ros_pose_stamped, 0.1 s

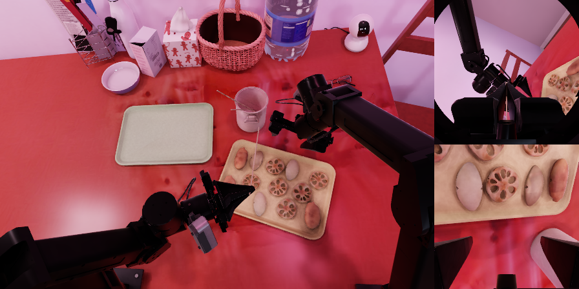R 409 -111 73, 16 33 -93, 21 91 36, 87. L 213 -5 204, 40 -92 2, -36 -18 -91, 1. Camera 2 -4 778, 48 11 -87, 7 -99 -9
right_pose: {position: {x: 0.4089, y: -0.1111, z: 0.0733}, orientation: {x: 0.120, y: 0.975, z: 0.176, w: 0.062}}
right_gripper: {position: 0.0867}
left_pose: {position: {x: 0.2126, y: -0.0050, z: 0.2036}, orientation: {x: 0.280, y: -0.640, z: 0.716, w: 0.001}}
left_gripper: {position: 0.0014}

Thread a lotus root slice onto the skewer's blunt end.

right_pose: {position: {x: 0.3805, y: -0.1224, z: 0.0727}, orientation: {x: 0.269, y: 0.953, z: 0.137, w: 0.019}}
right_gripper: {position: 0.0878}
left_pose: {position: {x: 0.1932, y: 0.0087, z: 0.1710}, orientation: {x: 0.151, y: -0.702, z: 0.696, w: -0.024}}
left_gripper: {position: 0.0000}
